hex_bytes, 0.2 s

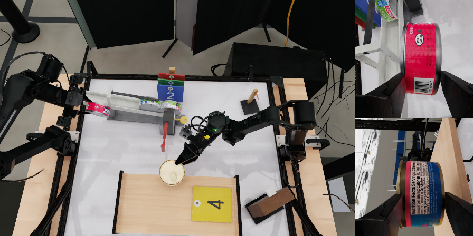R 16 866 210, -73 2 -69, 0 100 3, 40. L -304 830 404, 58 81 8, -21 24 -95, 32. Camera 1066, 1 92 40, 100 -1 0

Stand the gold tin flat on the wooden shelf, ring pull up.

7E581F8318187F3843FFF7CD7E57DB8017C47A0FFF
